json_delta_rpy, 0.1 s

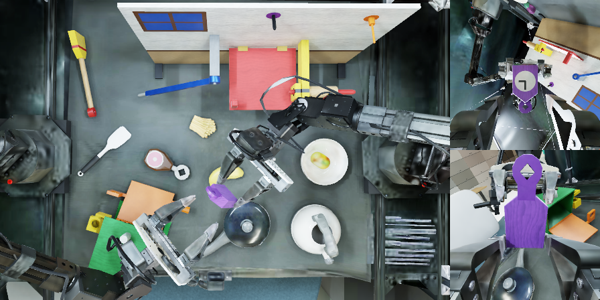R -74 -22 210, -73 65 -21, 68 64 -37, 46. L -106 31 239, 69 -72 1, 67 63 -40, 63. Camera 1 2 868, 2 -2 -100, 1 -100 2

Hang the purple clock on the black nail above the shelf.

{"right": {"position": {"x": 0.1, "y": -0.8, "z": 0.1}, "grip": 0.00}, "left": {"grip": 0.99}}
